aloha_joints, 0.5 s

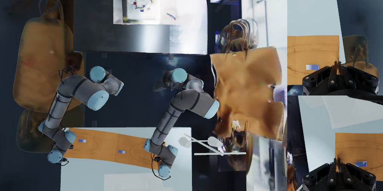R joints 245 -64 89 -113 -80 164, -648 -200 184, -3 -16 -99, 16 97 -17, 9. L joints -124 -73 104 -124 -98 -205, -527 548 181, 3 14 -99, 16 98 15, 9. Camera -221 70 1548, 5 -8 -100, 1 -100 8
[-2.170, -1.277, 1.823, -2.170, -1.708, -3.583, 0.10, 4.279, -1.114, 1.552, -1.968, -1.404, 2.864, 0.11]

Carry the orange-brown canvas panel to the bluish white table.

[-2.149, -1.179, 1.765, -2.219, -1.708, -3.621, 0.00, 4.273, -1.102, 1.613, -2.031, -1.416, 2.802, 0.00]
